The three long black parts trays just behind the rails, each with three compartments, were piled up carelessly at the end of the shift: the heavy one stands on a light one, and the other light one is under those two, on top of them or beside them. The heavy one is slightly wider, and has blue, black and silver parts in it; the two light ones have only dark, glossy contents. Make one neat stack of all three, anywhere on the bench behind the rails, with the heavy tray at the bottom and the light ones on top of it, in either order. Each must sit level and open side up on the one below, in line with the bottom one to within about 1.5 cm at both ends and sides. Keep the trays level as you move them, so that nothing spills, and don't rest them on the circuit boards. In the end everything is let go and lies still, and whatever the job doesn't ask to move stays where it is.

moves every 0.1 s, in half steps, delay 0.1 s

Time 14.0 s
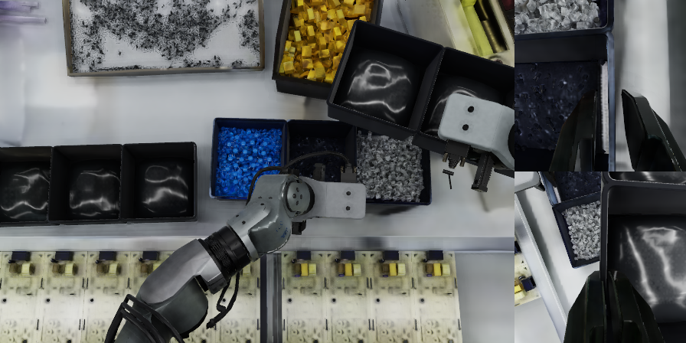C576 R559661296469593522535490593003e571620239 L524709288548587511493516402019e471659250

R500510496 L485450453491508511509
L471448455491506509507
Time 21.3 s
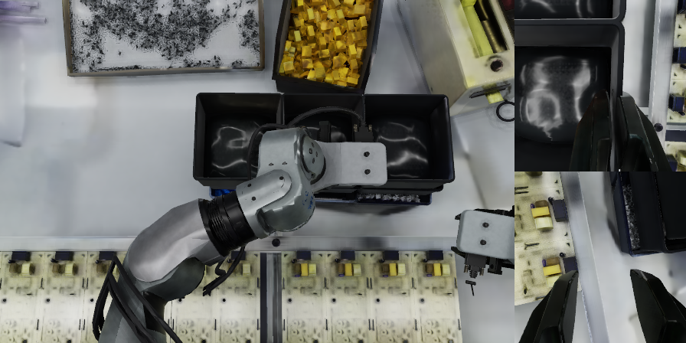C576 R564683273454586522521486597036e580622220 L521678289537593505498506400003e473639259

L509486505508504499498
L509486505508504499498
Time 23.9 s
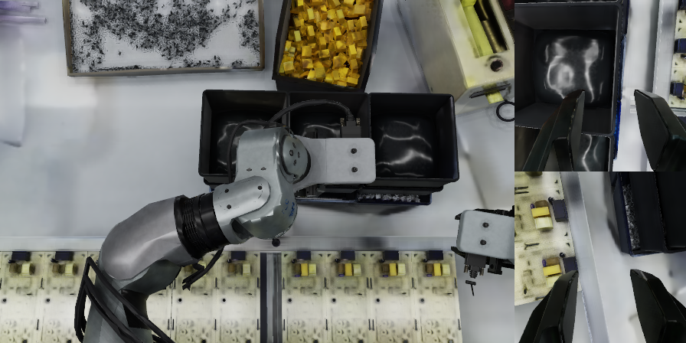C576 R564683273454586522521486597036e580622220 L514668289539591512500513401037e465635260

L383488461501488488500
L385486458502488486500
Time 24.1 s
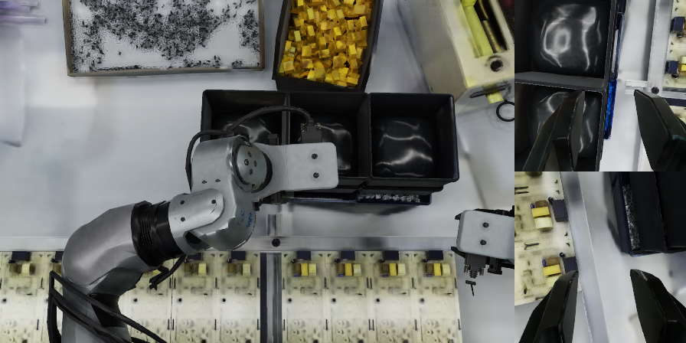C576 R564683273454586522521486597036e580622220 L504667287540590514505513401037e454637258

L395486463503490488500
L408486468505492487500
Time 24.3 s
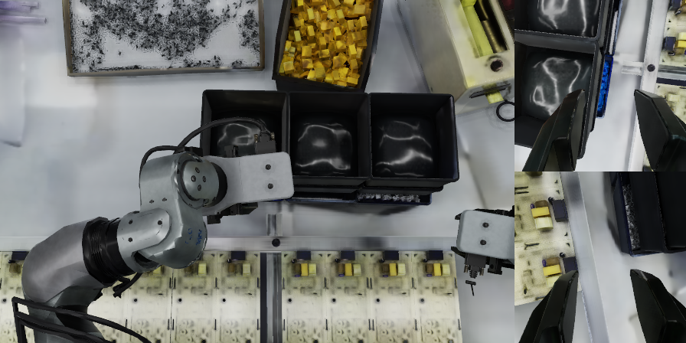C576 R564683273454586522521486597036e580622220 L493666284542589517510514402037e444639254

L435488477503496490500
L456490483501498492500
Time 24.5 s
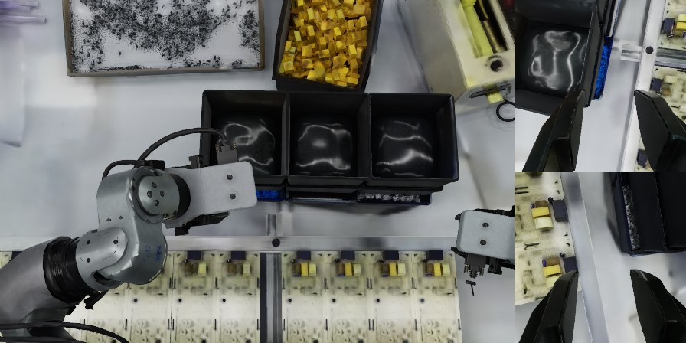C576 R564683273454586522521486597036e580622220 L484665281544587520514515402037e437640249

L483492490
L491500493
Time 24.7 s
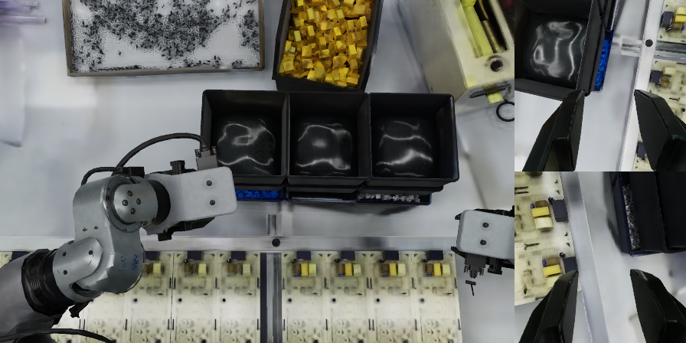C576 R564683273454586522521486597036e580622220 L481664280546586521514517402037e433640246

L497504494
L495506494
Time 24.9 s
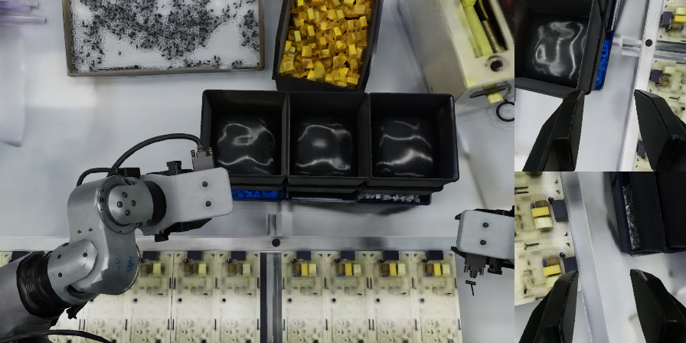C576 R564683273454586522521486597036e580622220 L481663280547586522514517402037e433640246

L495508494
L496508496
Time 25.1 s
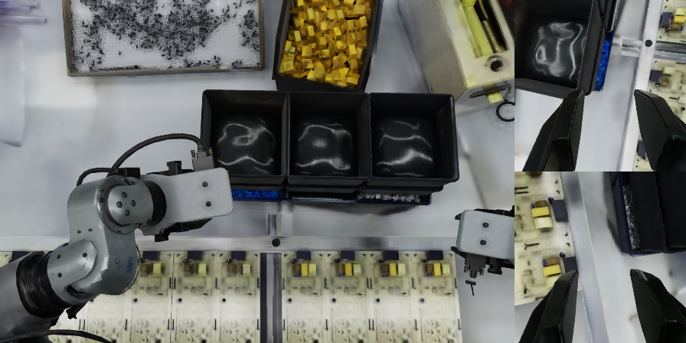C576 R564683273454586522521486597036e580622220 L481663280547586521514517402037e433640246

L498506496
L498504498
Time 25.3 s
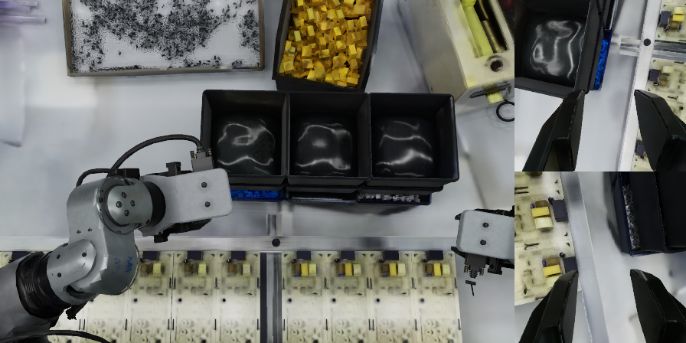C576 R564683273454586522521486597036e580622220 L481664280547586521514516402037e433640246

hold
hold
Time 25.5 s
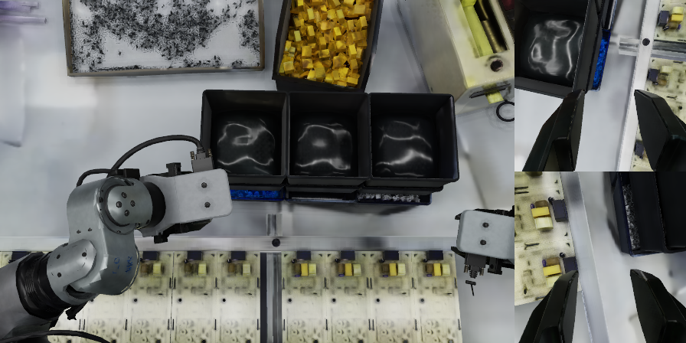C576 R564683273454586522521486597036e580622220 L481664279547586520514515402037e433640246

hold
hold
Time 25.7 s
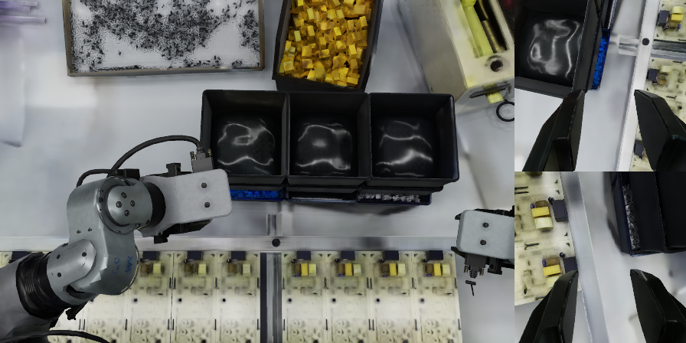C576 R564683273454586522521486597036e580622220 L481664279547586520514515402037e433640245

hold
hold
